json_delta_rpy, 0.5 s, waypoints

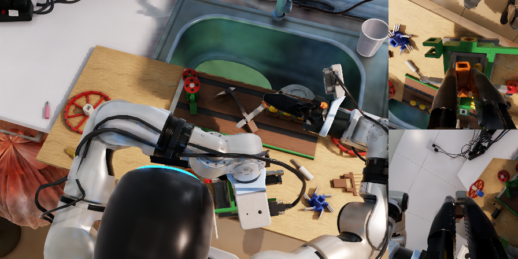R 329 -120 227, 27 96 -2, 52 -16 -84, 9. L 192 -106 127, 5 -17 -98, -26 95 -18, 15. Camera -90 -50 860, 47 8 -88, 16 -99 0

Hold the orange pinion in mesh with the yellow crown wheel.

{"right": {"position": {"x": 0.6, "y": -0.9, "z": 1.8}, "rotation": {"roll": 0.0, "pitch": -0.3, "yaw": -0.2}, "grip": 0.00}, "left": {"position": {"x": -0.1, "y": 0.0, "z": 0.2}, "grip": 0.00}}
